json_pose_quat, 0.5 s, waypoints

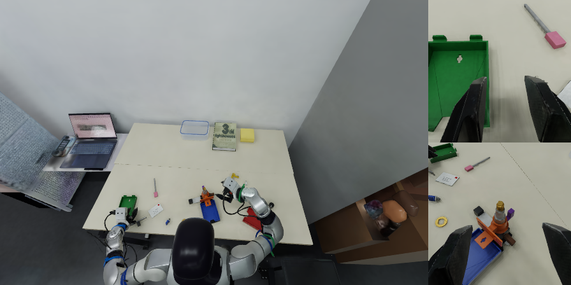R 300 -66 217, 38 78 -50, 90 -43 1, 60. L 250 404 48, 88 -3 -48, -2 -100 3, 31. Camera -48 -63 1021, 62 3 -79, 2 -100 -2
{"right": {"position": [0.300, -0.066, 0.217], "rotation": [0.263, -0.732, -0.463, -0.426], "gripper": 0.060}, "left": {"position": [0.250, 0.404, 0.048], "rotation": [0.018, 0.859, -0.002, 0.511], "gripper": 0.031}}

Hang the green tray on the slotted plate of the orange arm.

{"right": {"rotation": [0.262, -0.732, -0.463, -0.426]}, "left": {"position": [0.240, 0.423, 0.036], "rotation": [-0.008, 0.863, 0.014, 0.505], "gripper": 0.032}}
